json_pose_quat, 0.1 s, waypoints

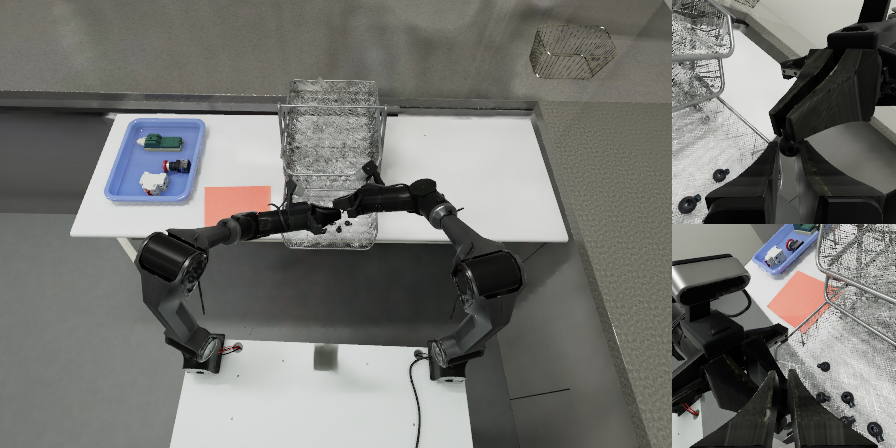R 324 -23 199, 18 87 -45, 75 -42 -51, 6. L 307 -16 175, 30 -93 -21, -74 -36 56, 14. Camera -161 -27 978, 48 1 -88, 3 -100 0
{"right": {"position": [0.324, -0.023, 0.199], "rotation": [0.435, -0.792, -0.315, -0.290], "gripper": 0.006}, "left": {"position": [0.307, -0.016, 0.175], "rotation": [0.506, 0.738, -0.249, 0.371], "gripper": 0.014}}

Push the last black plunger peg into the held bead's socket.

{"right": {"position": [0.321, -0.028, 0.198], "rotation": [0.453, -0.776, -0.287, -0.333], "gripper": 0.001}, "left": {"position": [0.307, -0.016, 0.179], "rotation": [0.507, 0.732, -0.251, 0.380], "gripper": 0.000}}
